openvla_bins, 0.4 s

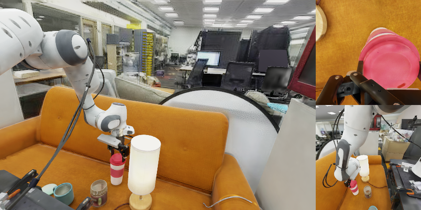R -238 320 937, -9 95 29, -88 -21 43, 80. Camera 800, 6 -94 -34

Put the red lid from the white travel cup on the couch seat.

122 94 115 128 128 128 117
